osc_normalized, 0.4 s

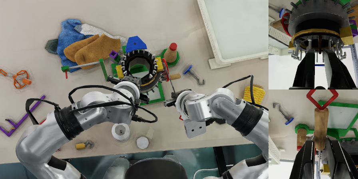R 259 -88 187, 33 11 -94, -30 95 0, 14. L 307 31 232, 61 -22 -76, 33 94 -1, 12. Camera 90 39 927, 26 -1 -96, -4 -100 0

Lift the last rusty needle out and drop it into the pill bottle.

[0.000, 0.000, 0.000, 0.000, 0.000, 0.000, 1.00, -0.001, 0.003, -0.003, 0.000, 0.000, 0.000, 1.00]
